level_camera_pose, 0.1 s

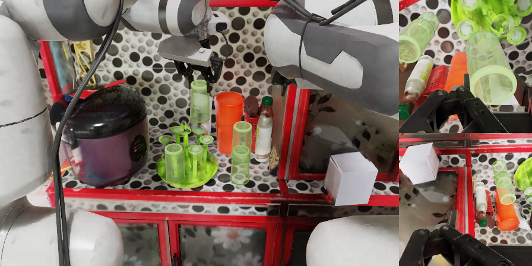R 207 331 653, 2 87 49, -100 -2 7, 87. L -6 445 930, 7 98 20, -89 -3 45, 53. Camera 738, -1 54 84, 100 2 0
R552583413502587549400498507087 L498611483507598520411497545053

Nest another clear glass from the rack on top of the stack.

L504609470507598519407500536012
